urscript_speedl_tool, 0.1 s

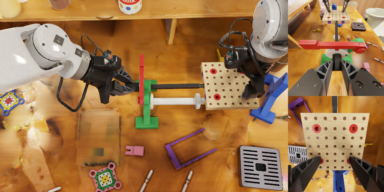R 277 638 334, 2 100 -1, -2 1 100, 72. L -36 655 327, 70 72 2, 2 0 -100, 24. Camera 784, 0 91 42, 100 0 0

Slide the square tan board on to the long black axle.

speedl(in_tool([0.018, 0.001, 0.000, 0.00, 0.00, 0.00]), a=5) # right
rq_move(164) # right
speedl(in_tool([0.000, 0.000, 0.000, 0.00, 0.00, 0.00]), a=5) # left
rq_move(255) # left
